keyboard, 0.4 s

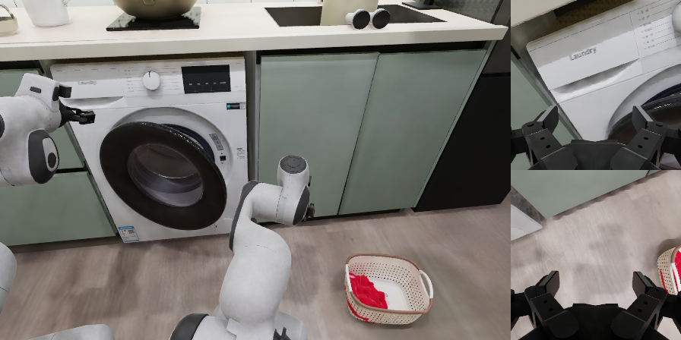R 131 765 709, 10 94 33, 96 0 -29, 85. L -509 373 744, -12 37 92, 95 31 -1, 85. Camera 1157, 0 62 78, 100 0 0

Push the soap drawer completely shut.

esc
